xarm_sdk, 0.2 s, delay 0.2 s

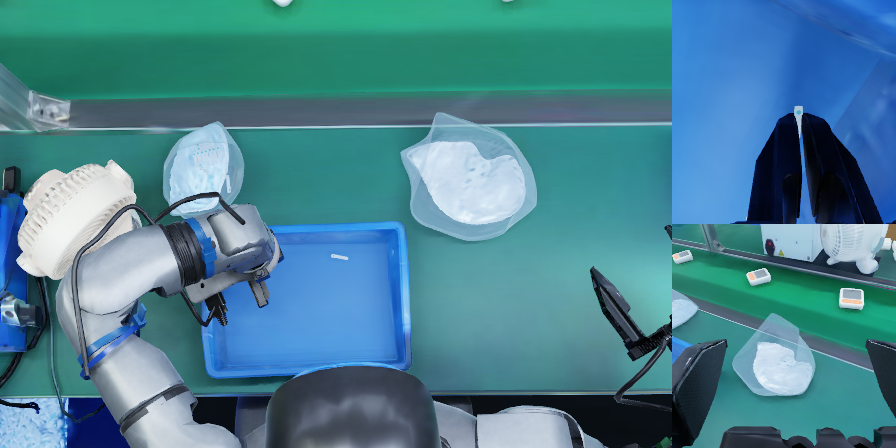R 161 -277 268, 88 38 -28, 38 -92 -5, 82. L 230 97 18, 2 0 -100, 95 32 2, 3. Camera 83 16 971, 19 -2 -98, -10 -99 0
right.set_servo_cartesian([161.0, -276.8, 267.6, -170.6, -73.5, 13.4])
right.set_gripper_position(850)
left.set_servo_cartesian([229.9, 97.1, 17.9, 179.1, 0.1, 108.5])
left.set_gripper_position(36)

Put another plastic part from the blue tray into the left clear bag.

right.set_servo_cartesian([161.0, -276.6, 267.7, -170.8, -73.5, 13.6])
left.set_servo_cartesian([225.1, 97.0, 33.0, 180.2, 0.0, 109.0])
left.set_gripper_position(1)
